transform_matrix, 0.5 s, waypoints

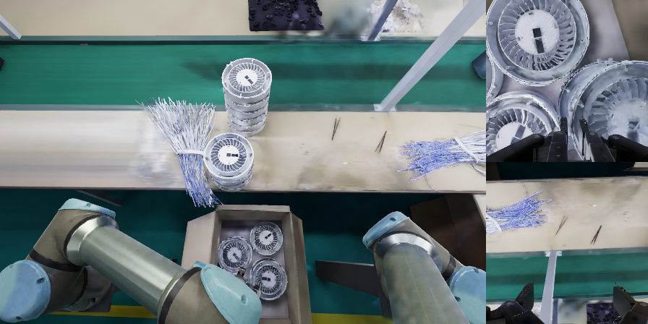R 368 -526 513, 45 1 -89, 4 100 3, 88. L -36 32 -227, 0 0 -100, -94 34 0, 15. Camera 77 -3 867, 36 2 -93, 1 -100 -1
right matrix: -0.890 0.038 0.454 0.368 0.047 0.999 0.009 -0.526 -0.453 0.029 -0.891 0.513; gripper: 0.088
left matrix: -0.337 -0.941 -0.003 -0.036 -0.941 0.337 0.005 0.032 -0.004 0.004 -1.000 -0.227; gripper: 0.015

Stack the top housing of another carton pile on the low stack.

left matrix: -0.346 -0.938 -0.003 -0.035 -0.938 0.346 0.006 0.029 -0.005 0.005 -1.000 -0.231
